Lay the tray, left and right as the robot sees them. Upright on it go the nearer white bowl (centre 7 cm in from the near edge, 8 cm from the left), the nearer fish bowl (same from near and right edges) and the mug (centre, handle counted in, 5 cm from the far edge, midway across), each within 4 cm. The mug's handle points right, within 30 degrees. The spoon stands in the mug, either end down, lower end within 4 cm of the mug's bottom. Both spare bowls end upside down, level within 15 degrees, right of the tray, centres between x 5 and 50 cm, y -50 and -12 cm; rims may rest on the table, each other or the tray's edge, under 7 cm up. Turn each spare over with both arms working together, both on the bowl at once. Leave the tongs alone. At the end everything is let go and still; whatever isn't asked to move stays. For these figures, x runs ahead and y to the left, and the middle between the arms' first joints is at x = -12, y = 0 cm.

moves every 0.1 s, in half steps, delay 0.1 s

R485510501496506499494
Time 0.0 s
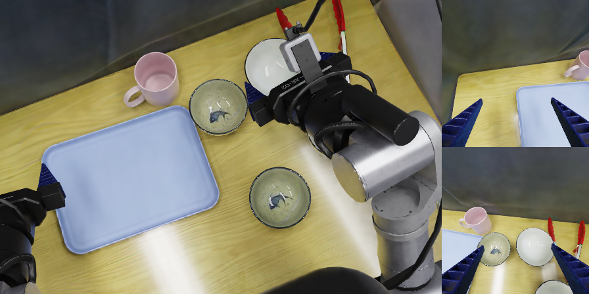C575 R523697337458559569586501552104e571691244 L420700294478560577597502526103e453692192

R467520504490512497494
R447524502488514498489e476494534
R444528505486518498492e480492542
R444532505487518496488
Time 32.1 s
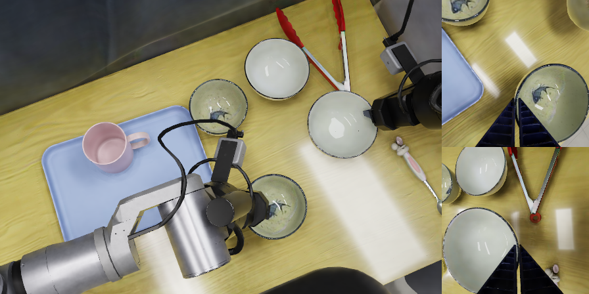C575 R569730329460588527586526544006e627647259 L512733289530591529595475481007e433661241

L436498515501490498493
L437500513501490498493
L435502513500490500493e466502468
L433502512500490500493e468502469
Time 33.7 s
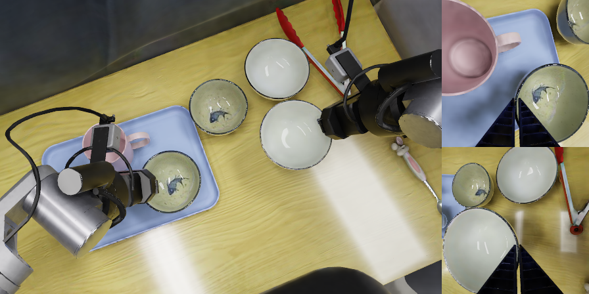C575 R546725323458588524582526550006e621652266 L467739298524591535596474503007e414658224

R478498497e486518506 L498510499
R478498495500496500495e486518506 L498504499
R476494496
R482496498
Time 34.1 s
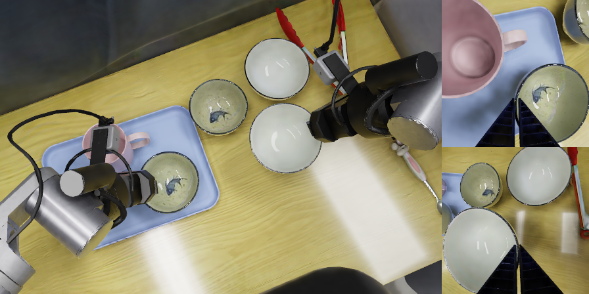C575 R541725322457587523581526552006e619655267 L466741298523591535597474504007e414659224

R484498497
R486500498
R486498498500498500495
R486498498
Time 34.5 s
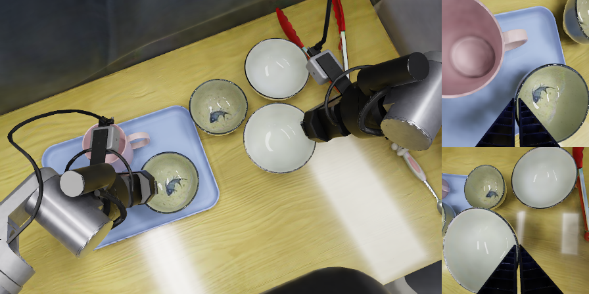C575 R539724322457588523581526553006e617656268 L466741298523591535597474504007e414659224

R488498498
R492500499
R496500499
hold
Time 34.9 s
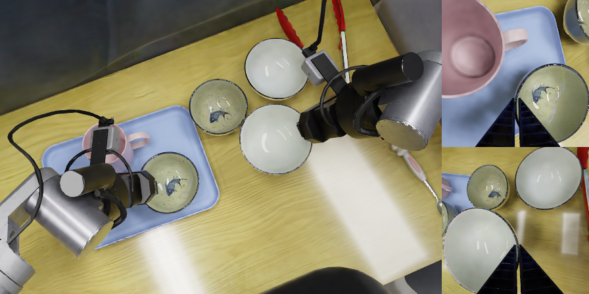C575 R537724322457588522581526553006e617656269 L466741298523591535597474504007e414659224

hold
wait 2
L500500500500500500523
L500500500500500500523
L500500500500500500517
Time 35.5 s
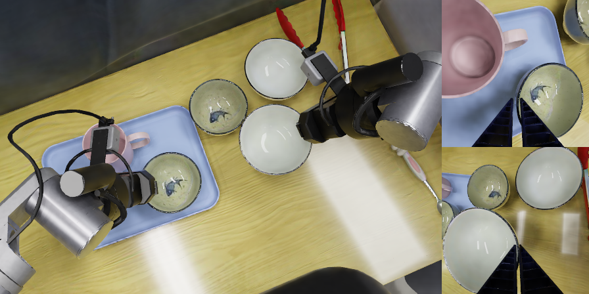C575 R537724322457588522581526553006e617656269 L466741298523591535597474504020e414659224

hold
hold
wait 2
L496480492
L490462486
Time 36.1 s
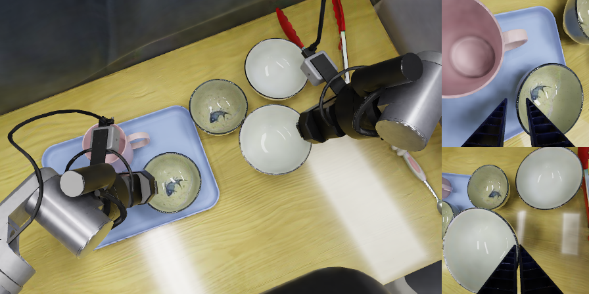C575 R537724322457588522580526553006e617656269 L466741298523591535597474504029e414658224

L492434491
L501416498
L523424514
L542444520502498501500
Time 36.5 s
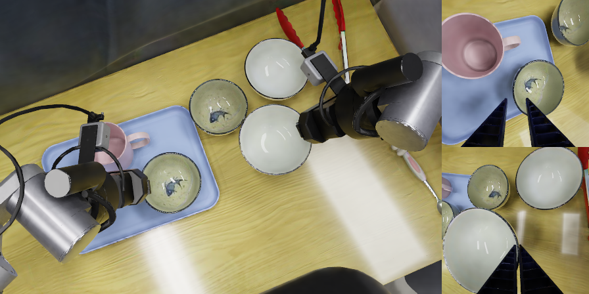C575 R537724322457588522580526553006e617656269 L465728296523591535597474504029e411653223

L560460517
L562470516500498500500e535514536
L563478514500496500505e539520536
L565480515501494498505
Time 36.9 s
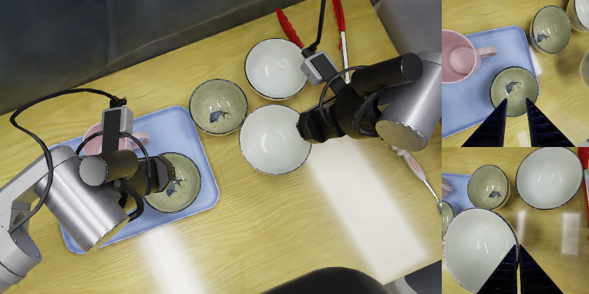C575 R537724322457588522580526553006e617656269 L477720300522591535596474507031e416653231

L563482512500494500505
L563484512502496501500
L563486512502496501500
L562486509499494502500
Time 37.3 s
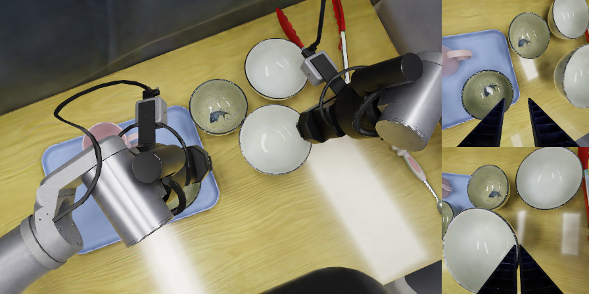C575 R537724322457588522580526553006e617656269 L491717302521591537596474511036e424655239

L536490505
L529492507
L533494509500496500500
L540490507e537508516
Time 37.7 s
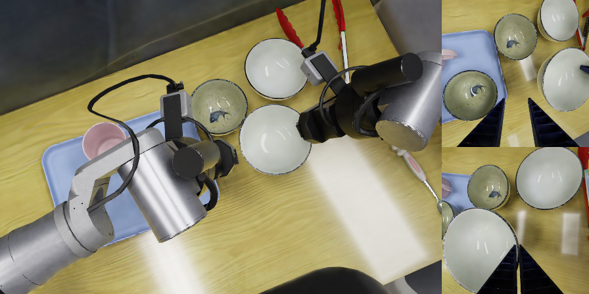C575 R537724322457588522580526553006e617656269 L500715304520591537596474514036e432656244

L520496504e524508510
L518496504500498500505
L516498503499496502505
L518496504
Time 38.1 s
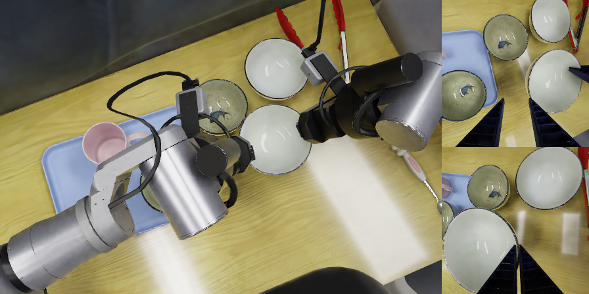C575 R537724322457588522580526553006e617656269 L505713305519591538595474515039e437657246

L511496504
L510496503
L510498501
L510498501500498500500
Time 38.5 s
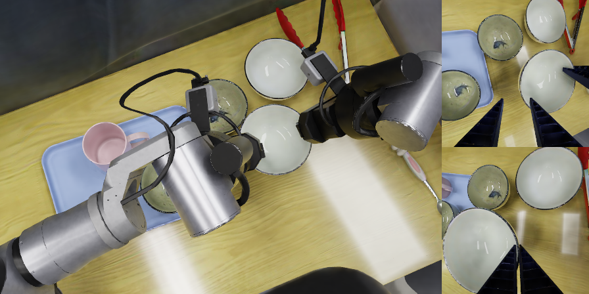C575 R537724322457588522580526553006e617656269 L508712305519591538595474515041e440656248

L510498503
L508498502
hold
hold
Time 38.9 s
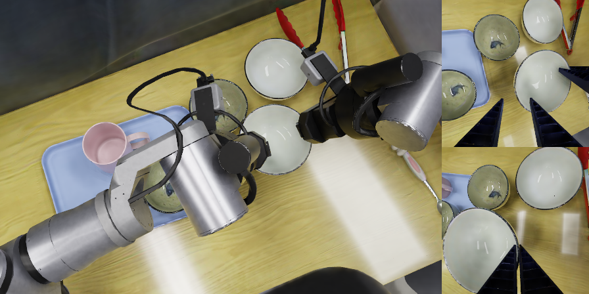C575 R537724322457588522580526553006e617656269 L510712306519591538595474516041e441656249

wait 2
L500514506
L505528512
L507536511
L506534508
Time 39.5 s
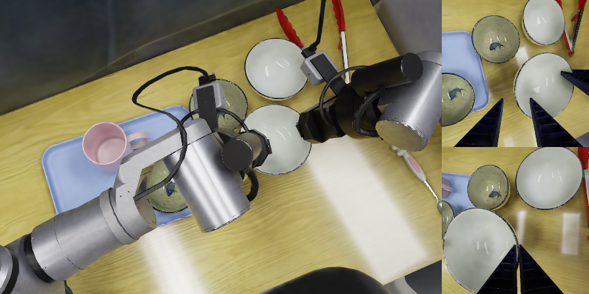C575 R537724322457588522580526553006e617656269 L511715308518591538595474516041e443657249

L504528508
L501516504
L501514503
L503516503
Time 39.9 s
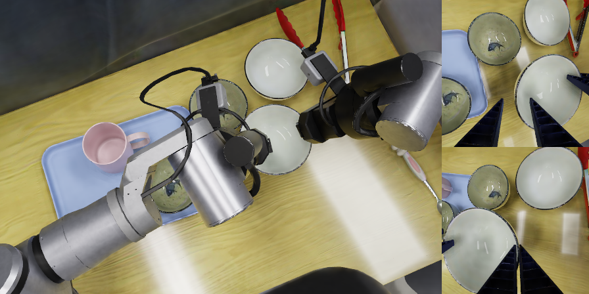C575 R537724322457588522580526553006e617656269 L511720309518591538595474516041e444658249

L503516503e503492505
L501512503e500490506
L499510504
L501512504
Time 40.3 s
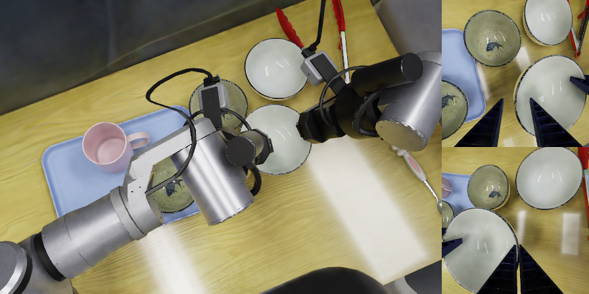C575 R537724322457588522580526553006e617656269 L512723310518591538595474516041e445658249

L503512505
L502506501
L501502498500500500460
L501502498500500500460
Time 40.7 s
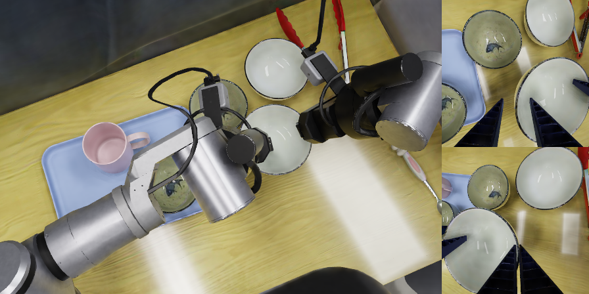C575 R537724322457588522580526553006e617656269 L512724311518591538595474516033e445658249

L501502498500500500474
L501502498498500499493
L501502498498500499493
L501502498500500500493
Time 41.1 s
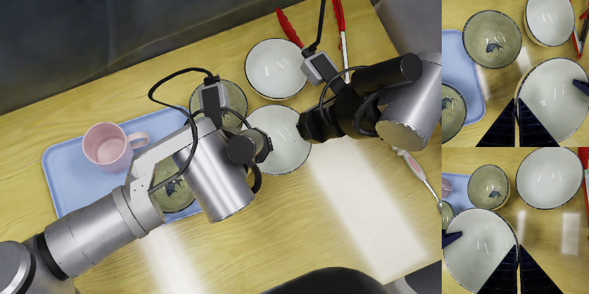C575 R537724321457588522580526553006e617656269 L512724311518591538595474516007e445658249

hold
Le499492504
Le499492504
hold
